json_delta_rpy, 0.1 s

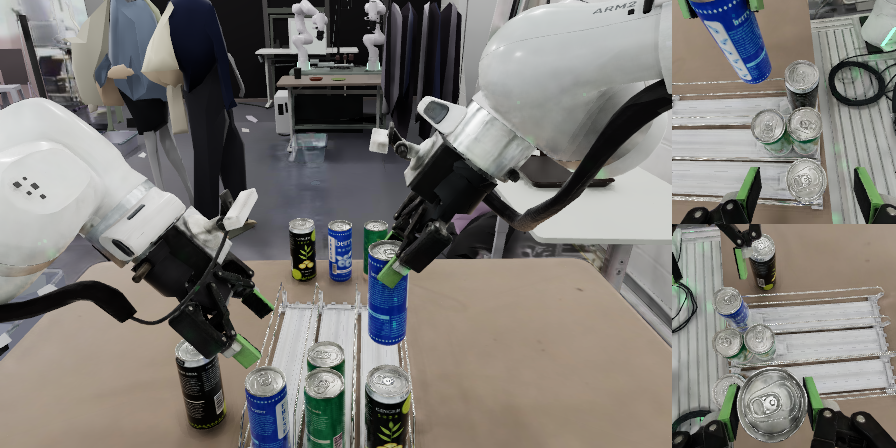R 371 -77 268, 2 57 -82, 100 -4 0, 53. L 304 75 211, -3 -66 -75, -100 4 0, 78. Camera -140 -21 567, 90 1 -43, 1 -100 -1

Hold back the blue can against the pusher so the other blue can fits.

{"right": {"position": {"x": -3.2, "y": -0.2, "z": -0.1}, "grip": 0.16}, "left": {"position": {"x": 0.3, "y": 0.1, "z": -9.3}}}
